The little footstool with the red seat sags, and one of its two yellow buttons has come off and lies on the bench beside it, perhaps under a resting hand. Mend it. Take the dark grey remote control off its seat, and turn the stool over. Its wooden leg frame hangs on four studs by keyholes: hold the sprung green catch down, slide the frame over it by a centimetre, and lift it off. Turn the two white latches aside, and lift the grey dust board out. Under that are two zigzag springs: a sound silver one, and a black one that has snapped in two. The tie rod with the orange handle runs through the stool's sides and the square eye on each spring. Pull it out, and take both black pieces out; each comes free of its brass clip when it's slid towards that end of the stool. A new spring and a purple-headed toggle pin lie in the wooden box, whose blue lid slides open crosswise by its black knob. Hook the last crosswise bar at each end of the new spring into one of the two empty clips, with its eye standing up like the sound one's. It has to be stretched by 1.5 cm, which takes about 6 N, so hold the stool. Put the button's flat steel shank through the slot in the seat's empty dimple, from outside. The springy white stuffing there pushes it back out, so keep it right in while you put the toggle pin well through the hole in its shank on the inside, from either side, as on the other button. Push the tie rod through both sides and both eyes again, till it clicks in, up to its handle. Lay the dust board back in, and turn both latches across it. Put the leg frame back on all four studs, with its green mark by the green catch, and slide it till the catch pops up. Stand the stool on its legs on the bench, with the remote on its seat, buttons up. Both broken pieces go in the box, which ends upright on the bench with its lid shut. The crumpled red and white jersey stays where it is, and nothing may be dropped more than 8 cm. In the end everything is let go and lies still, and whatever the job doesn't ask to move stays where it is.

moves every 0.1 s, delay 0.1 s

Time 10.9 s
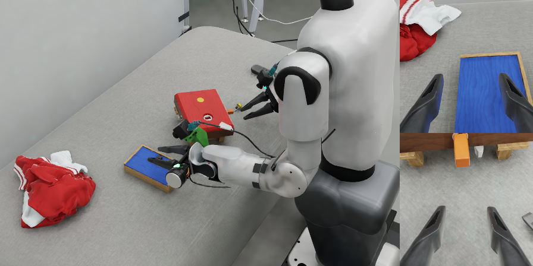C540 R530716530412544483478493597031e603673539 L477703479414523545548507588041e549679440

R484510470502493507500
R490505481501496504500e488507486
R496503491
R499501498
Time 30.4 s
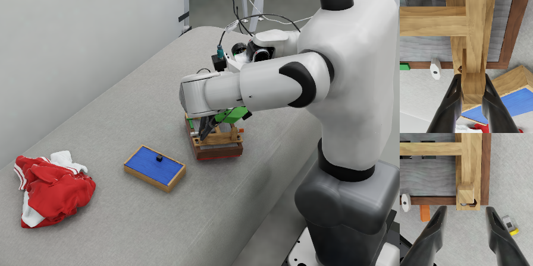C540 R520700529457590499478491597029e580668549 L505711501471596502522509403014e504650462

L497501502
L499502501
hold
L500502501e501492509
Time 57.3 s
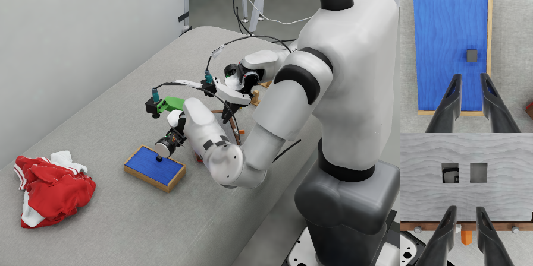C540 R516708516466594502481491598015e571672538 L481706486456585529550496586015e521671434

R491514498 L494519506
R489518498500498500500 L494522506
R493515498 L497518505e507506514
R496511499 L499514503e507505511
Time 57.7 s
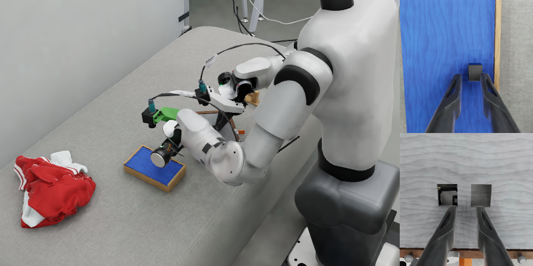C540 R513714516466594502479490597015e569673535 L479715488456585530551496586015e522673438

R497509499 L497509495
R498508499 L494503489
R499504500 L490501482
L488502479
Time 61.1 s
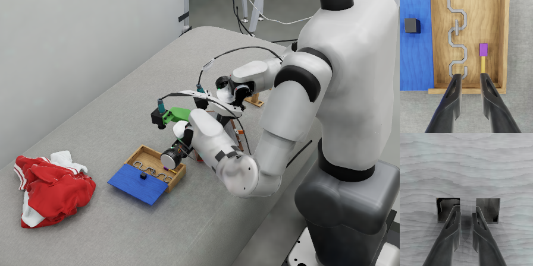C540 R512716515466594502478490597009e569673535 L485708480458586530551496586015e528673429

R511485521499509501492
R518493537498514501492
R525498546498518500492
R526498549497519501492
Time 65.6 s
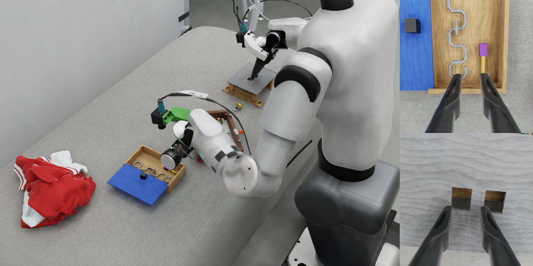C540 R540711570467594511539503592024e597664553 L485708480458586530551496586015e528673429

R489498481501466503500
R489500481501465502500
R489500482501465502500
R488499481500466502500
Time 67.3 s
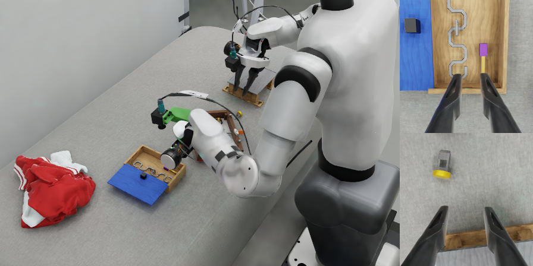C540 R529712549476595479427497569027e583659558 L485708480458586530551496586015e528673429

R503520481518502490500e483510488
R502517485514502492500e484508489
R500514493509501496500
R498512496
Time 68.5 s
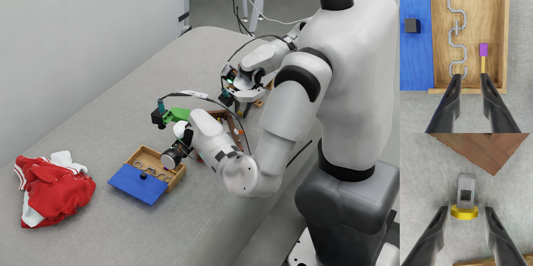C540 R530725542489599506429488570022e575665551 L485708480458586530551496586015e528673429

R500500500500500500484
R500500500500500500484
R500500500500500500484
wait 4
R500494500 L500492500
R500487500 L500485500
R496474497497498503490 L506483510508512504508
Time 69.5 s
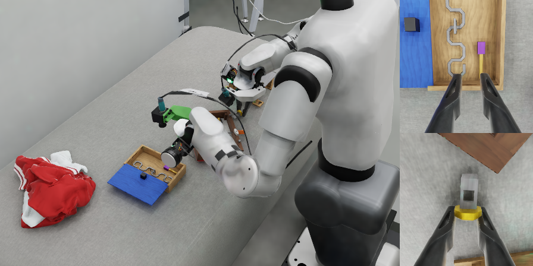C540 R530723542490599505429489569016e576665552 L486706480459586530551495586015e528673429

R494463493494496505490 L513484519516523508508
R489466485486491510490 L518492520518526508500
R483474477479487515490 L519497521519528509500
R482482474476486517490 L520500522518528509500e506501498
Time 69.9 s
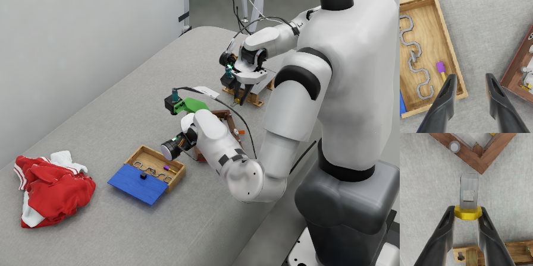C540 R526710536479597487423492563016e578661556 L491701489465570562578485561022e529672425

R483486473476486517490 L520500522518528508500e501502503
R485489475478487515490 L520499522519528508500
R484489475478487514490 L520497522519528509500
R489493483484491510490e489496500 L520497523519528509500
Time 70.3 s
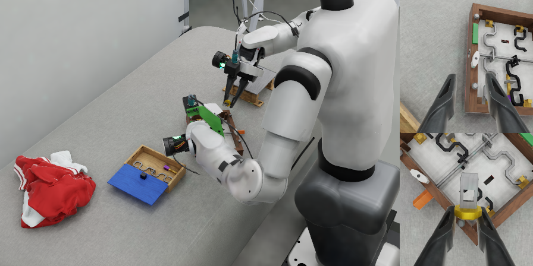C540 R519704525464578449413491548016e578662555 L500700498491545589598486517022e529672427

R493495489490494507490e490493503 L519497523519529509500
R497498497497497503490 L518497521518527509500
L517497520517525508500e476493530
L513498516513519506500e478491526
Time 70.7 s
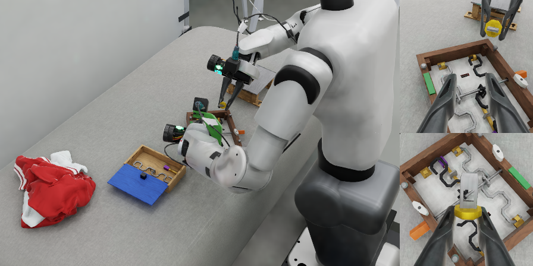C540 R517702521462567437410490543016e575660555 L509699507527518595596501473022e523673436

Re495491505 L508498511509514506500
Re495491505 L504499506504507503500
R499500502 L500499503
hold
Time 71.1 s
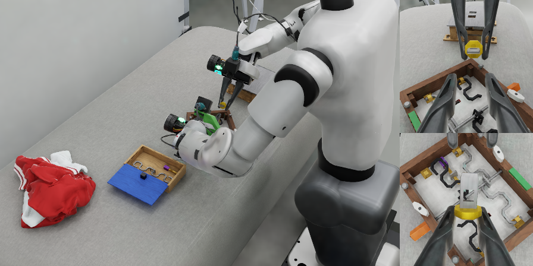C540 R517702520462567437410490543016e574659556 L512698511541510591590510458022e518671443

hold
hold
hold
L503501506503502498500
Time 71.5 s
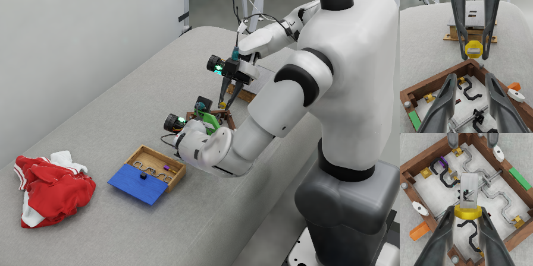C540 R516702520462567437410490543016e573659556 L512698511541511591590511458022e518671444

L506503511505504496500
L507503513503503497500
L506501513
L506501512
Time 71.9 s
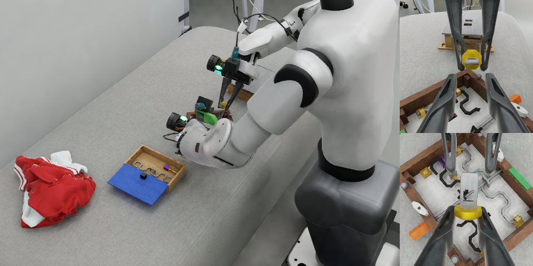C540 R516702520462567437410490543016e573659556 L515699515545504589589508455022e518670450

L505501510e496495511
L503501506e495495506
hold
hold
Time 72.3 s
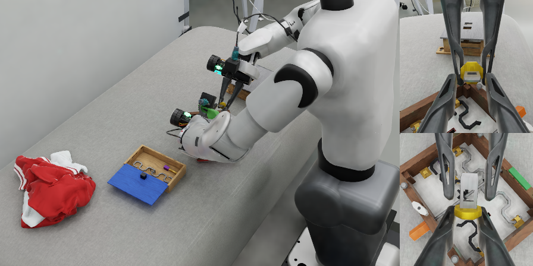C540 R516702520462567437410490543016e573658556 L516699519545504589589508455022e517670454

hold
hold
L500500499500500500477
L500500499500500500477
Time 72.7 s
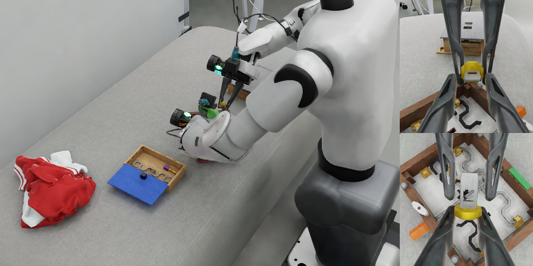C540 R516702520462567437410490543016e573658556 L516699519545504589589509455016e517670454

L500500499500500500490
L500500500500500500490
L500501500500500500490
hold
hold
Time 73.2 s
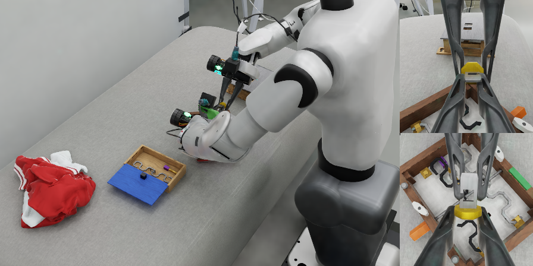C540 R516702520462567436410490543016e573658556 L516699519545504589589509455010e517670454

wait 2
R500500500500500500514
R500500500500500500511
R500500500500500500507
hold
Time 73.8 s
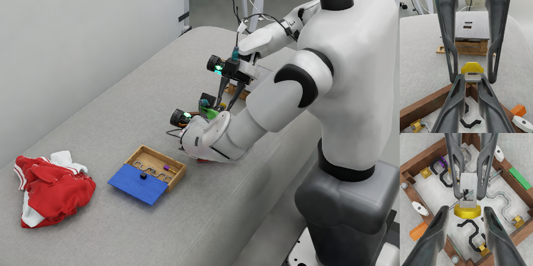C540 R516702520462567437410490543026e573658556 L516700519545505589589509455010e517670454

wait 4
R503495504
R505491508
R506489509
R506489509e503484511
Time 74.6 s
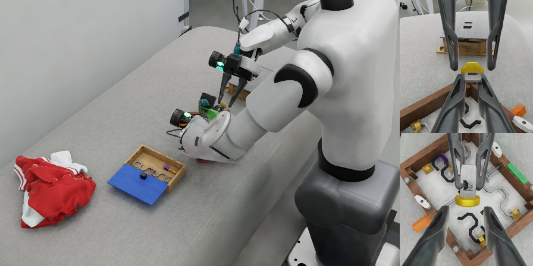C540 R518700523462567437410490543026e575657558 L516700519545505589589509455010e517670454

R503494505e500487508
R501498502
hold
hold
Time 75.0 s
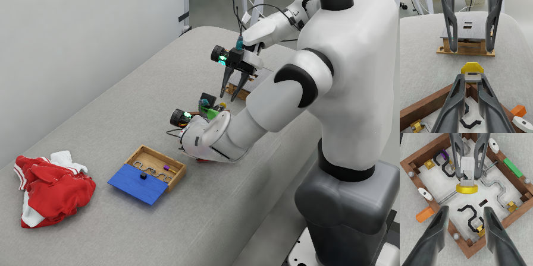C540 R519698525462568437410490543026e576653560 L516700519545504589589509455010e517670453

hold
R499502500501505498493 L497500498496497500490
R497505501503511497493 L495500496491494501490
R496509504505521493500 L492502490482487502490
R495511506507529490500 L489502487475482502490
R495512506507531490500 L487502483471479502490e495493465
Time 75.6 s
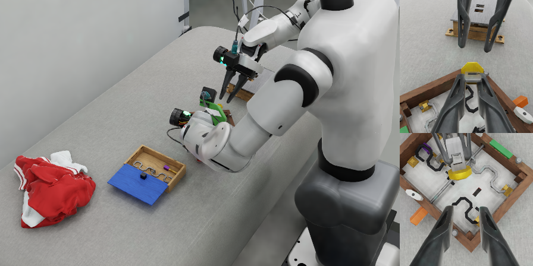C540 R517701527453575453424493564020e576655560 L514700517533522592594504466010e517670445

R494513505507531490500 L486502482468477503490e494491472
R494513505507531490500 L488503481468478503490
R495512504507531490500 L487502482470478503490
R496509502505522492500 L488501485473480503490
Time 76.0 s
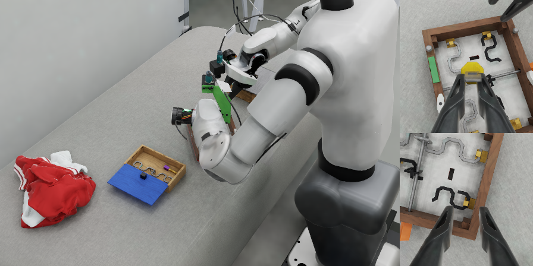C540 R515706530450585483456492590020e574658557 L508700512505558582600500494010e516668436

R497506501503514495500 L488499487474481503490
R498502501502507498500 L492499491481487502490
L496499495488492501490
L498500497494496501490
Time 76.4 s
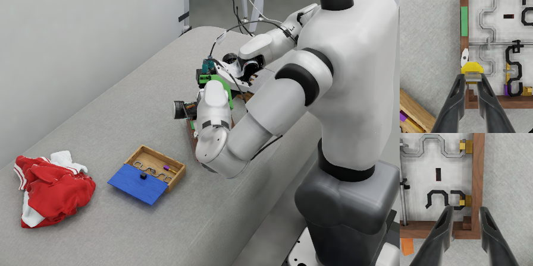C540 R514709531455590500479490597020e571661553 L503701506483584551597507522010e514667438

hold
hold
hold
R498505503
R496510506
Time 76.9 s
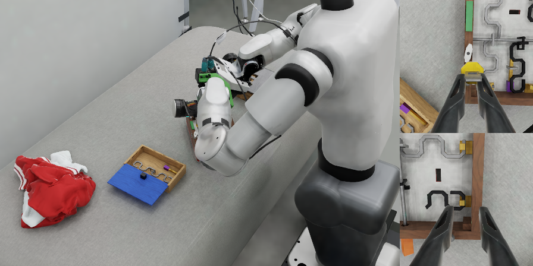C540 R514709531455589500478490597020e571661553 L503701505481585548597508523010e514667439

R496513505
R496514504
R497514502
R498514500
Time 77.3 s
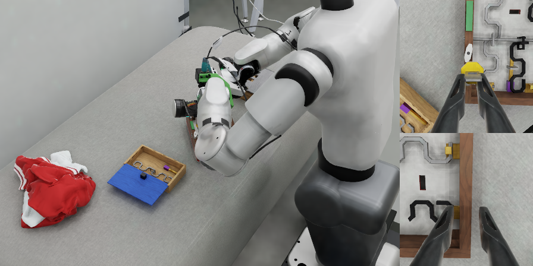C540 R511714534455589500479489597020e569662551 L503701505481585548597508523010e514667439

R498513499
R498511500
R500506500
R501502499
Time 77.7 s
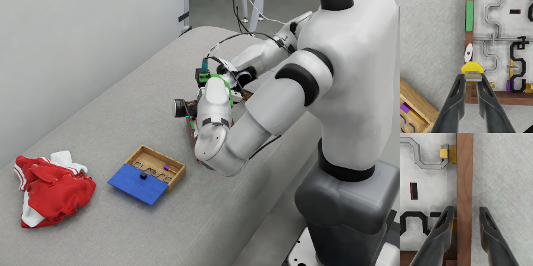C540 R510718534455589500479489597020e568664549 L503701505481585548597508523010e514667439

hold
hold
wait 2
R501501500500500500480
R501501500500500500480
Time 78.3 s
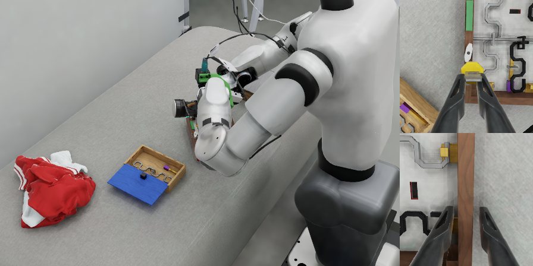C540 R510718534455589500479489597014e568664549 L503701505481585548597508523010e514667439

R500500500500500500492
R500500500500500500492
R500500500500500500492
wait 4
R502495500
R503490500
R511491505
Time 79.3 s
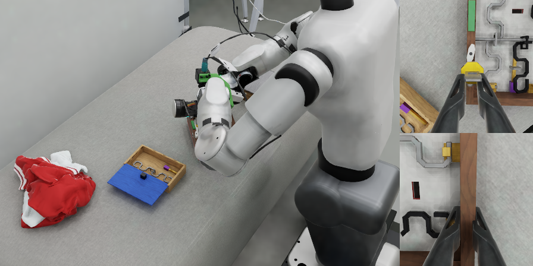C540 R511717533456590500478489597009e569664550 L503701505481585548597508523010e514667439

R520493510
R529498514 L502503505
R533501515499500501492 L504505510
R534502516 L508510523
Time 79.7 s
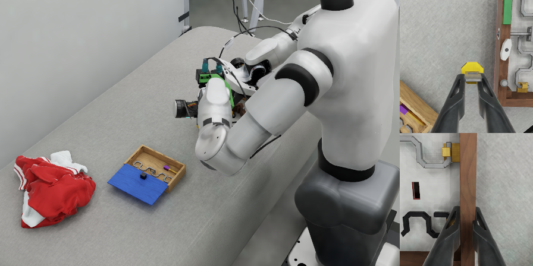C540 R521716537455589499478490597009e577661555 L504702506481586548597508523010e514667441

R534502516 L510516533
R525501512 L512518535
R518501508500500501492 L512518534
R508499504 L507520523
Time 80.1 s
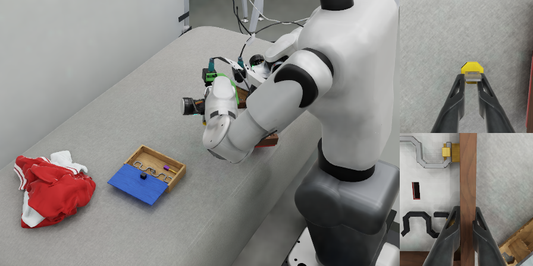C540 R533717543455589499478490597009e587658559 L507708517481586548597508524010e517670452

R502500501 L502520513
L500517506
L500513504
L500507502
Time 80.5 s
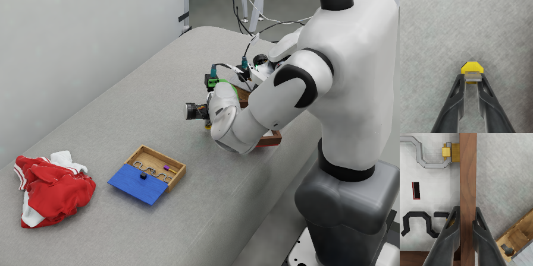C540 R535717544454589499478490597009e589657560 L509718523481586548597508523010e522670460

hold
hold
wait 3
L499501500
L499502500
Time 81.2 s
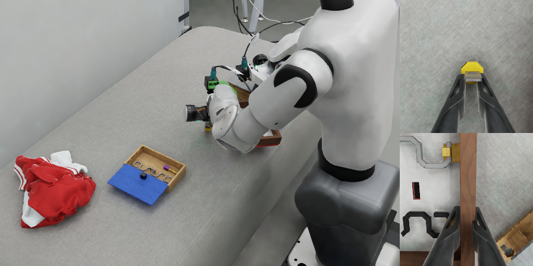C540 R535717543454589499478490597009e589657560 L509719524481586548597508523010e522671461

L500503500
L500502501
L500502500
L499502500
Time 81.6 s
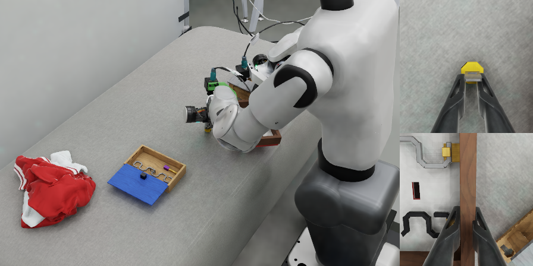C540 R535717544454589499478490597009e589657560 L509720524481586548597508523010e523671461

L499503500
L500502501
L500502501
L500500500
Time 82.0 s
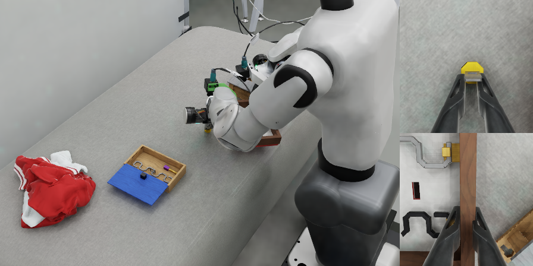C540 R535717544454589499478490597009e589657560 L509720524481585549597508523010e523671462

L500500500
hold
hold
hold
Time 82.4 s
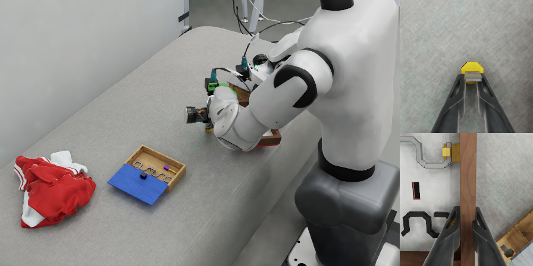C540 R535717544454589499478490597009e589657560 L509720524481585548597508523010e523670462

hold
L499500500501500500514
L499500500501500500514
L500500499500500500510
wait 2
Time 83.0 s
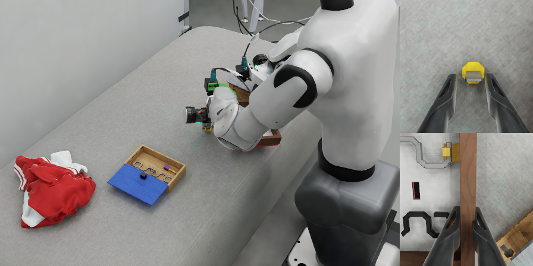C540 R535717544454589499478490597009e589657560 L509720524481585549597508523022e523670462

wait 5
L501493500
L501487499
L502477497503500501518
L504470495506500501518
